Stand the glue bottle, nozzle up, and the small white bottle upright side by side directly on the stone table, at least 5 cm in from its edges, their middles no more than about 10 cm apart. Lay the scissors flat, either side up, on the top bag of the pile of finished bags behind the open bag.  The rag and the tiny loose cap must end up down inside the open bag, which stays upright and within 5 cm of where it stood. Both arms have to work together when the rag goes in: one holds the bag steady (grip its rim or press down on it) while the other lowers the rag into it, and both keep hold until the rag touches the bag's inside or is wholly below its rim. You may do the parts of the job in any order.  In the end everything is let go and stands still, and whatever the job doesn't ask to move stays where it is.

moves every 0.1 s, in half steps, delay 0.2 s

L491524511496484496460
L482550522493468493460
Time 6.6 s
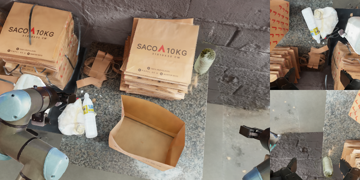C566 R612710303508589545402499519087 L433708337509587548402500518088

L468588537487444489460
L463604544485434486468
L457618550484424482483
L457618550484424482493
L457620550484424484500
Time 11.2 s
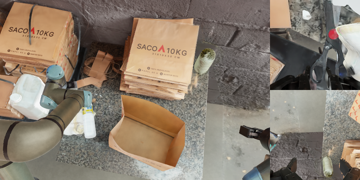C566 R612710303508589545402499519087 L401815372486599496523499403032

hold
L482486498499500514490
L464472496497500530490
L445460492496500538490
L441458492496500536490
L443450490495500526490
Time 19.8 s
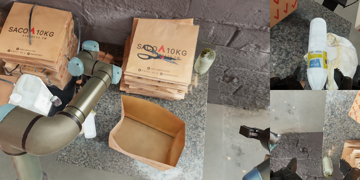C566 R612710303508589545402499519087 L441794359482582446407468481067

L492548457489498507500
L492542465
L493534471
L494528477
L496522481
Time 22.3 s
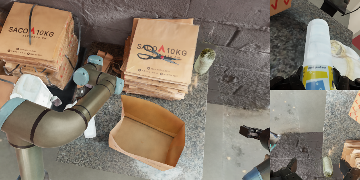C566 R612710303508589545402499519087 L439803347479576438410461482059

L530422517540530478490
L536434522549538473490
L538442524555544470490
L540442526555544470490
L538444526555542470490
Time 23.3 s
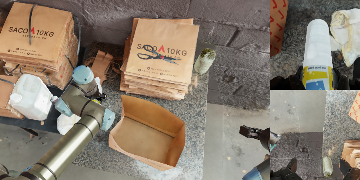C566 R612710303508589545402499519087 L454776357504599514403501524059

L542496541555544470490
L540500542555542470490
L540506544553542469490
L540506544553542469490
L533504536545534474490
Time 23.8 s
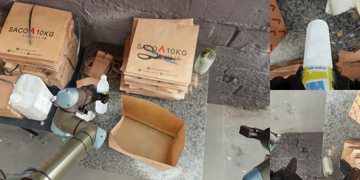C566 R612710303508589545402499519087 L464774367537580547417505556059

L526504525536528480490
L513500511517514490490
L506502505506506497490
L502496502
L502496502
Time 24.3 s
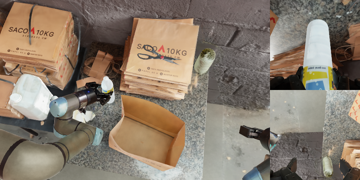C566 R612710303508589545402499519087 L469776372556562555430501571059

L502496502
L502496502
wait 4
L500512500504500498490
L500524500506500497490
L500532498
L500526498
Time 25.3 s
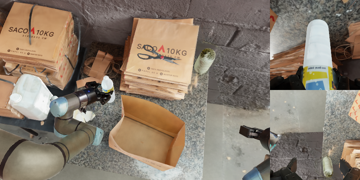C566 R612710303508589545402499519087 L469777372557560557430499571059

L498514498
L498510498
L500504498500500500529
L500504498500500500529
L500504498498500500529
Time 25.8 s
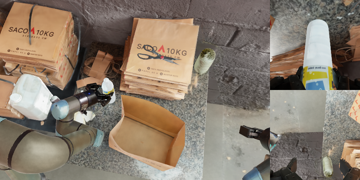C566 R612710303508589545402499519087 L469779372557559557430499571059

L498506498498500500522
L498504498498500500510
hold
hold
hold
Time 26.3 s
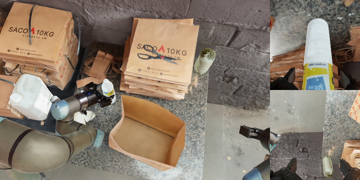C566 R612710303508589545402499519087 L469780372557559557430500571088

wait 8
L482480482
L462460462
L435444451498488498470
L424444454494476495470
L419464486487448489471
L424486514484430484487
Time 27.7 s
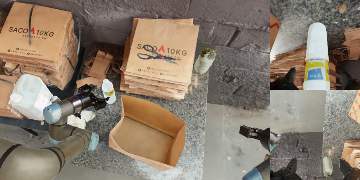C566 R612710303508589545402499519087 L460772365554559559425502566072

L428504535480416480500
L428504535480416480500
L428504533480416480500
L428504533480418482500
L430502533480418482500
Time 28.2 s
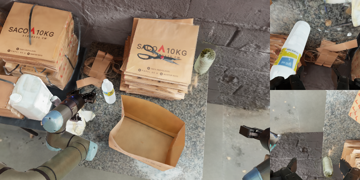C566 R612710303508589545402499519087 L442771370522564574403520511058

L430502533480418480500
L430502531480416480500
L430502531480416480500
L429506529480416482500
L427510527480416482500
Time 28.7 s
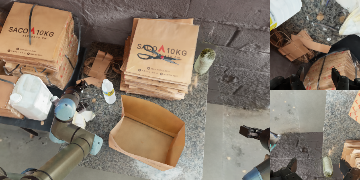C566 R612710303508589545402499519087 L426772377486576564421530446058

L424530516480416482500
L423546510480416480500
L420574494482420482500
L419588488482422482500
L422604476482428484500
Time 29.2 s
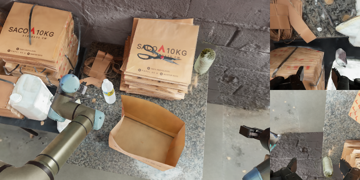C566 R612710303508589545402499519087 L409780380465588533477526406058

L424606474484432484500
L440592474487446489500
L450574481489456491500
L475540491494478495500
L488518497498490498500
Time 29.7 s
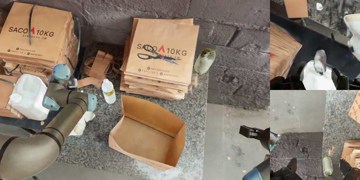C566 R612710303508589545402499519087 L394801374466594505526514404058

hold
hold
hold
L494520503
L485542505
L479556504
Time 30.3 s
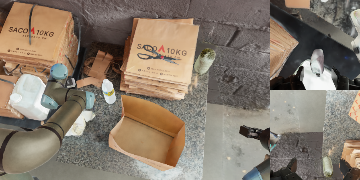C566 R612710303508589545402499519087 L392803374466594503530513406058

L480552502
L482548500
L482550500
L484548500
L484544500
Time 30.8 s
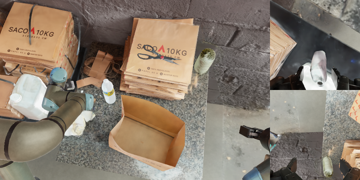C566 R612710303508589545402499519087 L388815374466594503530514406058

L490528499498500500460
L494512499498500500460
L498502500500500500460
L500502500500500500460
L500502500500500500460
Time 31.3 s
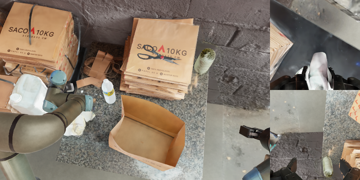C566 R612710303508589545402499519087 L386820375466594502530513406041

L500502500500500500460
L500502498500500500460
hold
hold
hold
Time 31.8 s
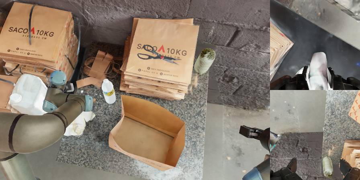C566 R612710303508589545402499519087 L386820375466594503530514406041

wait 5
L509478491
L518456484
L518416484
L511396491500500500463
L510376499500504500463
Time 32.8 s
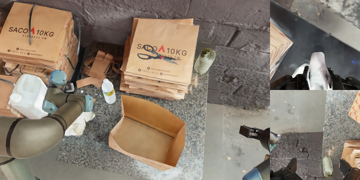C566 R612710303508589545402499519087 L388814372466594502530513406038

L516374504500508500463
L538376518500530500490
L557378530500548498490
L581396533500568500490
L588410525500576500490
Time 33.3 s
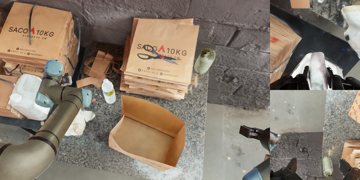C566 R612710303508589545402499519087 L394786374467594507515513402037

L591448499500582500490
L586472481500582498490
L586498463500582500490
L586502463500582500490
L585508457500582500490
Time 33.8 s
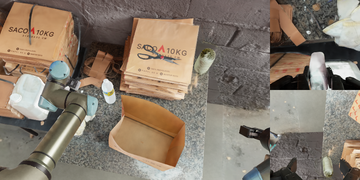C566 R612710303508589545402499519087 L414774374478594525456513411037

L585508457500582498490
L585508457500582500490
L587508457500584500490
L585506457500582500490
L585508455500582500490
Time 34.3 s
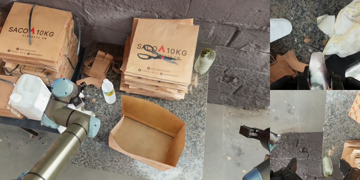C566 R612710303508589545402499519087 L433776364497594533411513457037

L587520461500580500490
L590534465500578500490
L576560482500558500490
L563578496500538500490
L541582510500516500490
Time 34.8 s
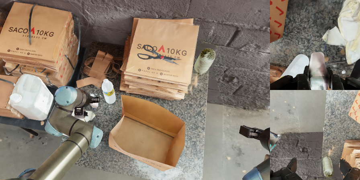C566 R612710303508589545402499519087 L452781356517594529402513515037

L531572513500506500490
L513540509
L506518503
hold
hold
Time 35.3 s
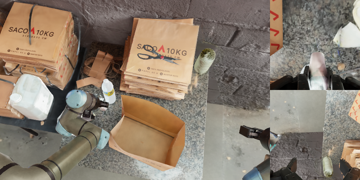C566 R612710303508589545402499519087 L458794358519594528403513522037

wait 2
L494508501503506508490
L490514503506510517490
L490518501506510519490
L494516501505506515490
L498516500501502506490
L500514502
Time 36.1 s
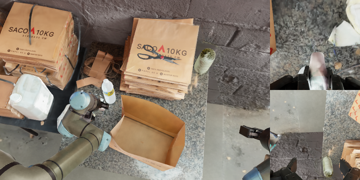C566 R612710303508589545402499519087 L457797358511595530404503527036

L500510500
L500504500
L500502498500502500522
L500502498500502500522
L500502500500500500522
